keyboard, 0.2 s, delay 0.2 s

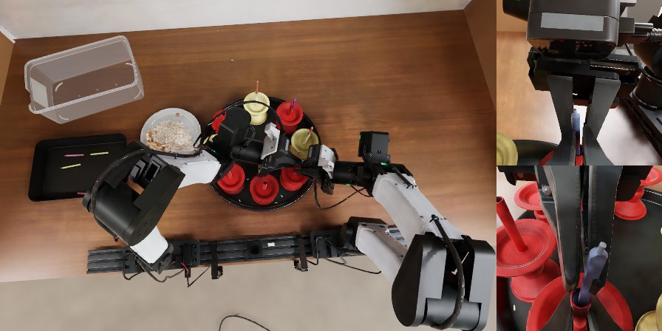R 124 705 207, -88 43 22, 25 2 97, 10. L 112 664 213, 97 17 -20, -18 -10 -98, 3. Camera 812, -1 96 29, 100 1 0

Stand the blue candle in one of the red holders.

R> x6 L> x3
